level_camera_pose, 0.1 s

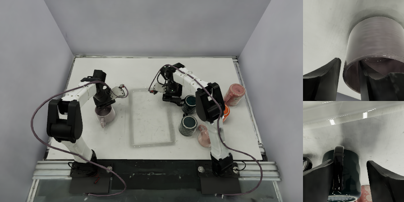R 149 908 558, 7 100 2, 13 -3 99, 51. L -282 898 512, 9 98 20, 39 15 -91, 27. Camera 962, -1 86 51, 100 1 0
R537727390507600502513497599051 L429724378509598520539515409027

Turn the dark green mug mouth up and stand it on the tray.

R538730389509600499513500599051 L429724378509598520539515409030
